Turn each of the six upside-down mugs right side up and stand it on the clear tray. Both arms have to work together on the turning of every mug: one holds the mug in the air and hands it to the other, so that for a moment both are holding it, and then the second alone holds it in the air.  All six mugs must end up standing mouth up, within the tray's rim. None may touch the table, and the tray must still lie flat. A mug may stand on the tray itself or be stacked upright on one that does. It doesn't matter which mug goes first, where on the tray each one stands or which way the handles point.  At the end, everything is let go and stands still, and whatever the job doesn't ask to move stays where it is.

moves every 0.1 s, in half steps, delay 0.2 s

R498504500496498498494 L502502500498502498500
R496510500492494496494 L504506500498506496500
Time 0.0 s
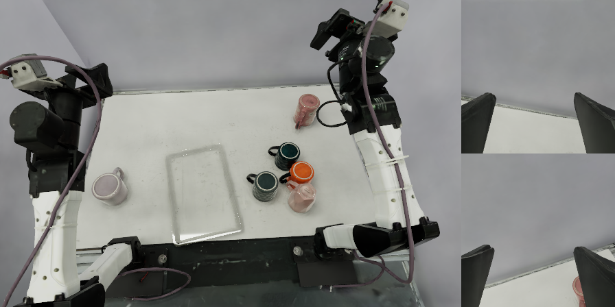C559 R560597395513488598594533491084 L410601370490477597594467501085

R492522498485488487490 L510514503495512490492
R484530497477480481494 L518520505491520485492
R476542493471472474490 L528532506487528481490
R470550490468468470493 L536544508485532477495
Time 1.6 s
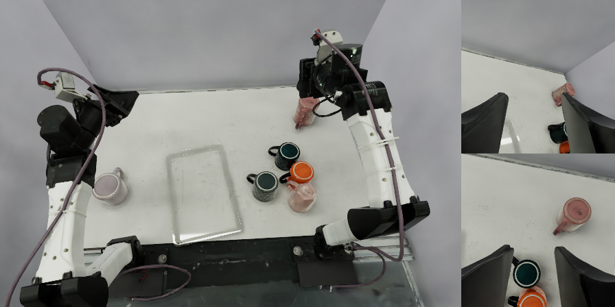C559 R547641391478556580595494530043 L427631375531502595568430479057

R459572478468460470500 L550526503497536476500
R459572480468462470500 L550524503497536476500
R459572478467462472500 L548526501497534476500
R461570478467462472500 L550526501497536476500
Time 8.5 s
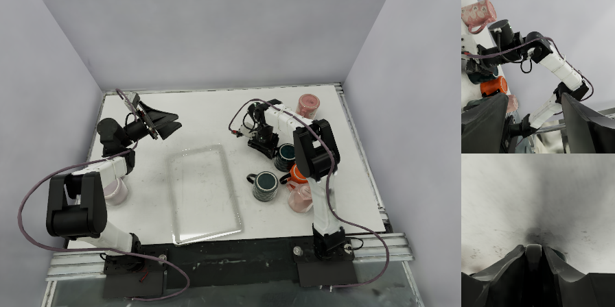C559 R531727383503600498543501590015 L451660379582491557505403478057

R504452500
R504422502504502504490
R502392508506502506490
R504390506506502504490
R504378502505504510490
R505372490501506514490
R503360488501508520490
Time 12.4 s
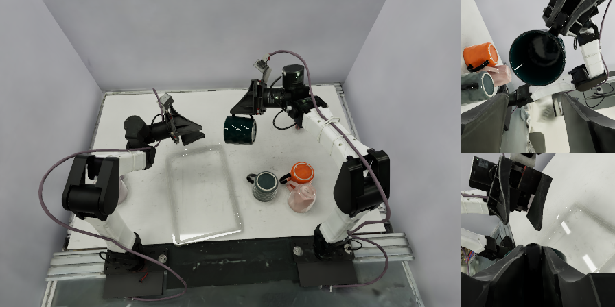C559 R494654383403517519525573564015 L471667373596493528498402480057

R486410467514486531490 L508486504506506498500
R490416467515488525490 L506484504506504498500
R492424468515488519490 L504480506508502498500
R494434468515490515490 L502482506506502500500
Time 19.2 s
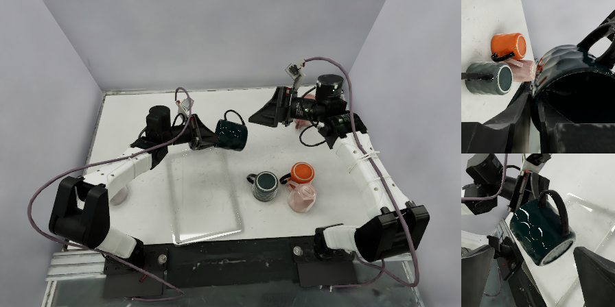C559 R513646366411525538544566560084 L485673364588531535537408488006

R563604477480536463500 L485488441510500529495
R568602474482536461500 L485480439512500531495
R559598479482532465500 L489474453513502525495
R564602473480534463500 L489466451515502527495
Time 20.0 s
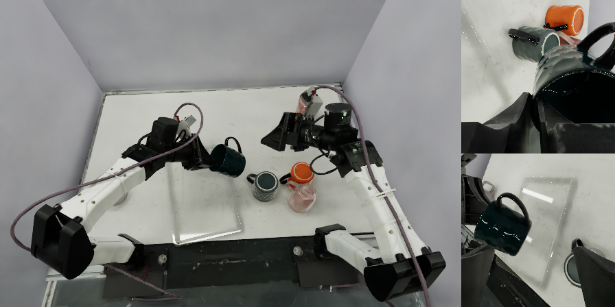C559 R525659355431544557571556542084 L480682348568564536570428496006

R556598469478528463500 L496452468515502521495
R562600463478532461500 L494454462513502523495
R570602462478536459500 L490458459513500527495
R562594467478532465500 L494458470513500521495
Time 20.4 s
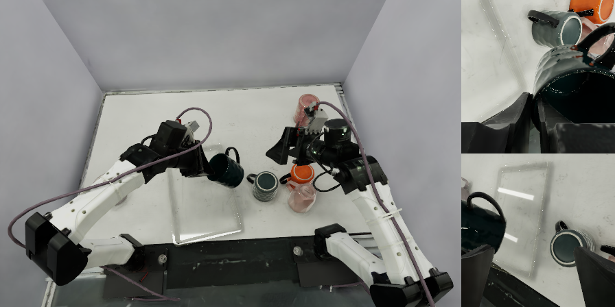C559 R531665348445553564582547532084 L478682341553577535583445496006

R568600462476536463500 L494468466513500523495
R574596460476540461500 L490482463511496525495
R564592465478534463500 L493480474511496519495
R570594460476536461500 L496496470509494519495
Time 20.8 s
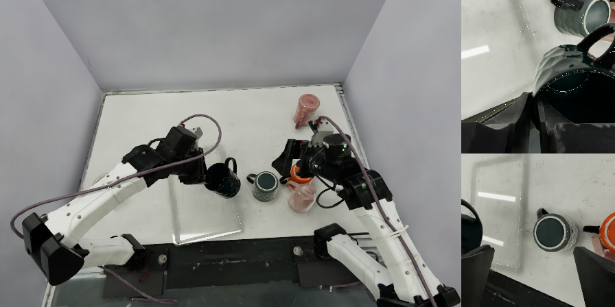C559 R536672341458560568590539521084 L475685333536586535593464494006

R576592460478540459500 L495510474509490521495
R572584462480538461500 L499512480509490517495
R576582462480540459500 L499532478505490522495
R578576466480542459500 L497548484503488524495
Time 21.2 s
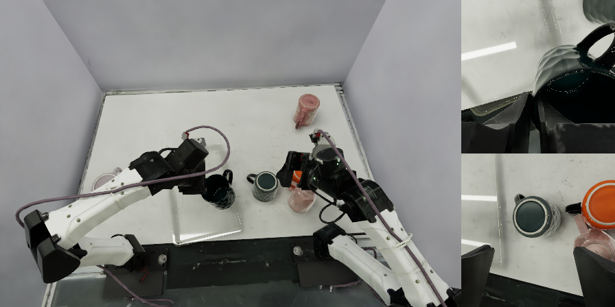C559 R540679336470566569594531512084 L473687327524590537597477493006

R576576466482540459500 L495558486503488526495
R572568470484538459500 L495556486501490522495
R569558476486536459500 L494542492503490516495
R565550483488534461500 L498530500503490510495
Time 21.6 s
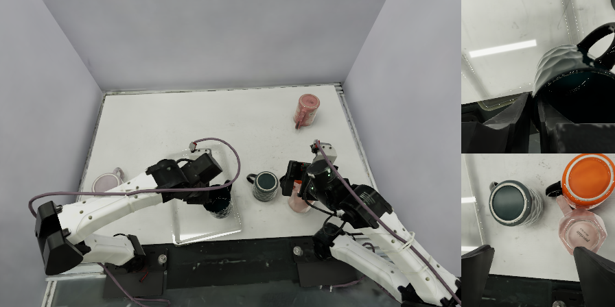C559 R545685330485571568598522499084 L472697323508593537600494495006

R563546487488532461500 L500524500504492508495
R559544491490528463500 L500522500504494506495
R555538491492522466500 L500518500504494504495
R552534493492520466500 L500518500
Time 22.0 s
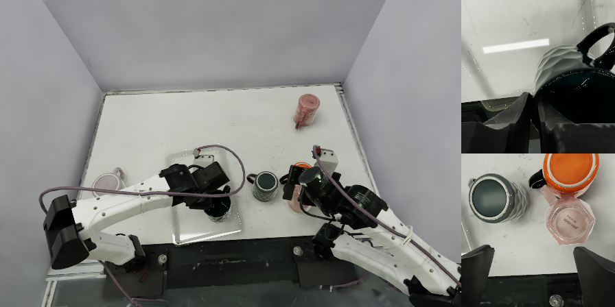C559 R547687329494574567598517490084 L472701322501593537600500497006

R551534491492518466500 L502518502502496500495
R551534491492518466500 L504520502
R548532493492516466500 L508518504
R548528495494514468500 L510510505
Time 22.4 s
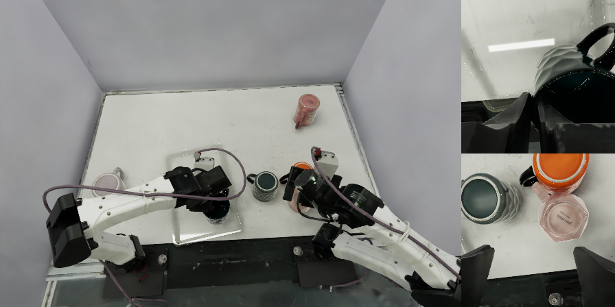C559 R548688328499575566598515485084 L470703322497593537600504498006

R548526497494512468500 L512504507504498494495
R546524498496510470500 L512500507504498494495
R544524498496508470500 L512500507504498494495
R544524498496508470500 L512500507504498494495
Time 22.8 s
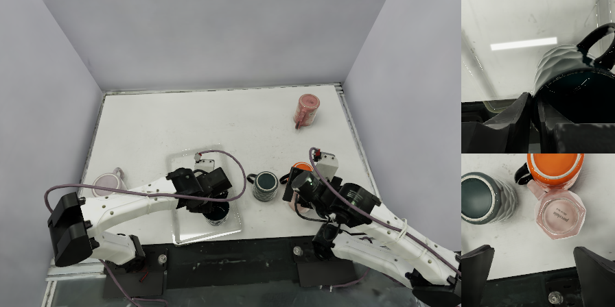C559 R549689327501575566598514483084 L470704321497593536600504498006

R544524498496508470500 L512500507504498494495
R544524498494508470500 L512500507504498494495
R542524498494506470500 L512500507504498494495
R542524498494506470500 L510500507504498494495
R542524498494506470500 L506500504
R542524498494506470500
R542524498494508470500
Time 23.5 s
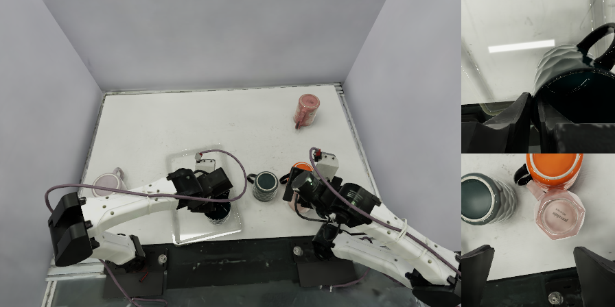C559 R549689327501575566598514483084 L471704322499592538600502498006

R540522498496506472500
R538518498497506474500
R536516498497506476500
R534516498497506478500
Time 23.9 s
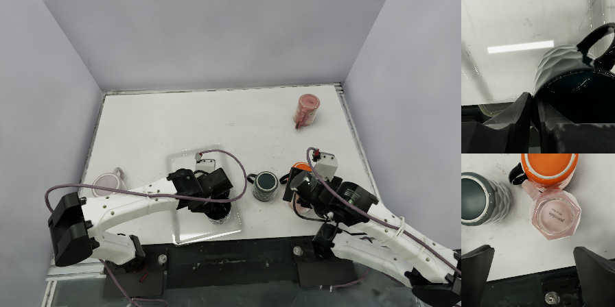C559 R550690327505576565598510482084 L471705322499592538600502499006

R532516498497504478500
R530516498497504480500
R530516498497504480500
R530516498497504480500
R530516498497504480500
R530516498497504480500
R528514498497504482500
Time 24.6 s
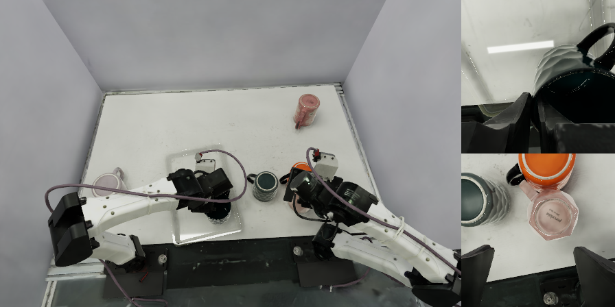C559 R551690327507576565598508481084 L471705322499592538600502499006

R520508499499504486500
R512504501499502490500
R508502500
R506502500
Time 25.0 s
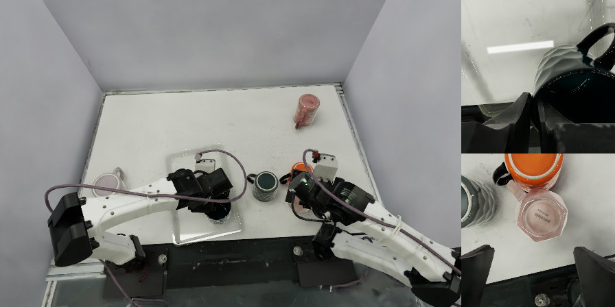C559 R553692327512576564598502480084 L471704322499592538600502499006

R504500500
R504500500
R507500512 L505502510498502502495
R509500525502500498500 L509502519498506502495
R510508535 L513508523498512502495
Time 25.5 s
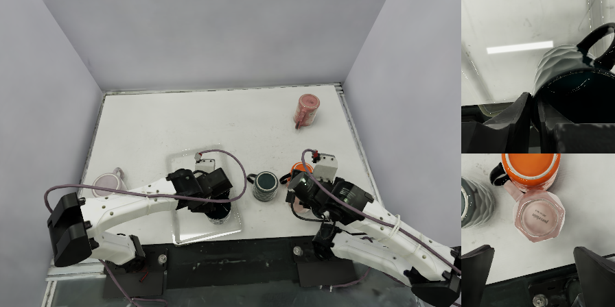C559 R554692327513576564598501480084 L472704322499592538600502499006

R500514540506494500500 L517514523496518502495
R488534533506490504500 L517522517496518500495
R481548525508488506500 L515528511494516500495
R479562521508488508500 L512534503494512500495
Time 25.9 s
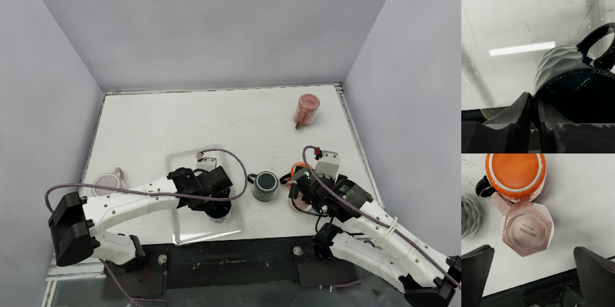C559 R558695331519575564597496475084 L472705325500592539600503494006

R479566519507490510500 L506540498492508502495
R481562521505492510500 L504542496492506502495
R483556523505494510500 L506540498492506502495
R483538525505494510500 L508536498494504500495
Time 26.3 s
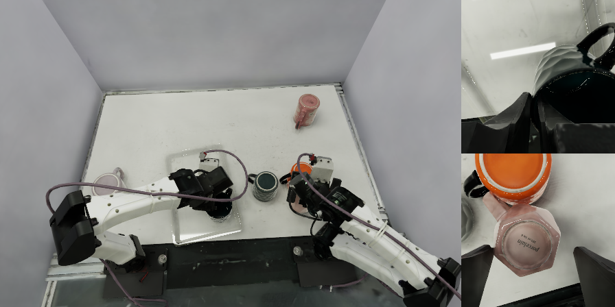C559 R558708332518574565598495479084 L472709325501592539600502491006

R483526527505494510500 L508532498494504500495
R483510523506494508500 L508526498494504500495
R485502519506494508500 L508522498494504500495
R483498515504494508460 L508518498494504500515
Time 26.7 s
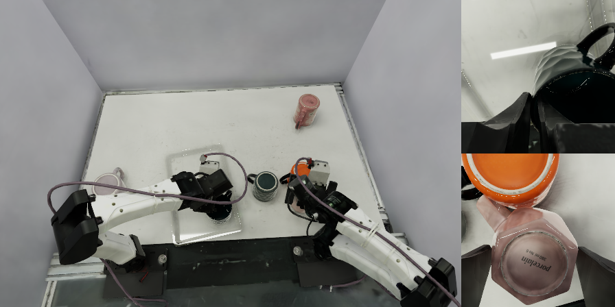C559 R558713334517574565598497478084 L472712325502592539600502491006

R483496511502494508460 L506518498494504502515
R485496509502494508460 L504518496492504502513
R483496509502494508460 L498518494492504504500
R483496509502496506460 L494518492490504505500
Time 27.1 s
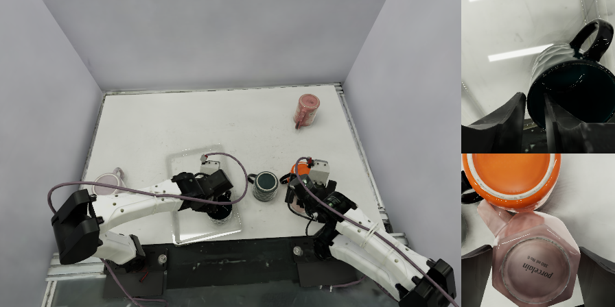C559 R558713335516574566598497479082 L474712326504591541600500491020

R483496509502496506490 L493520490490504507500
R483496509502496508490 L493520490490504507500
R485482509502496508490 L493510490490504507500
R485468509502496508490 L493500490490504507500
R484434507502496508490 L492480492490504505500
R484400507500496508490 L492460492490504505500
R477358515497498516490 L494438496492502494500
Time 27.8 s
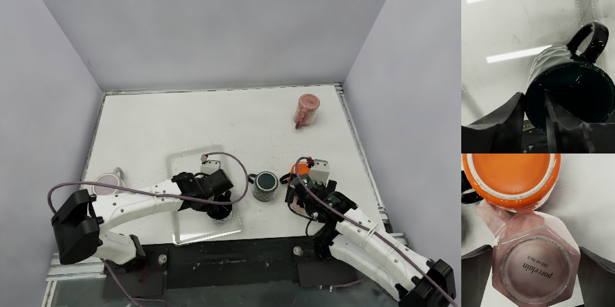C559 R558711334517575564598496479082 L474711326504591541600500491020

R473338519495502524490 L490426499493500486500
R471354518488504527490 L488432503493498476500
R469378512482502529490 L490444505493498474500
R466400508478500531490 L492462506493500474500
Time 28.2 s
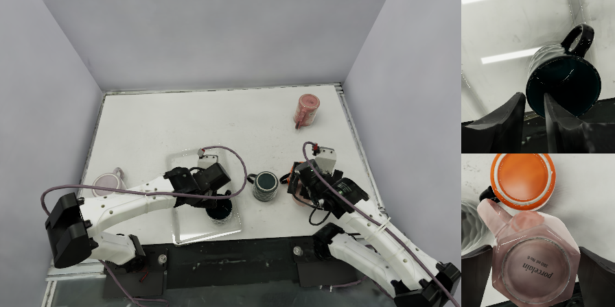C559 R556690337514578561597503475082 L474699328512589543599489495020

R453408513476500537490 L495474510494500472509
R441408523478500543490 L497480518496500466509
R443426521486498537490 L499494514496502472507
R435438524486502543490 L503490518496504468511
